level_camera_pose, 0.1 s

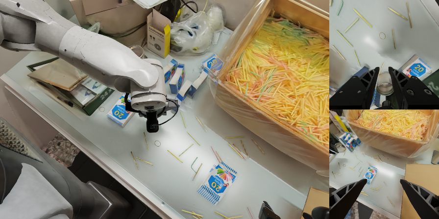R 246 537 -1, 11 83 54, 97 4 -25, 82. L -37 700 294, -2 99 14, -100 -1 -7, 24. Camera 776, 0 92 40, 100 0 0
R561634250511583554597504475082 L491675323498599514400499493024

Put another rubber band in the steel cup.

L493678309500600505400500495023
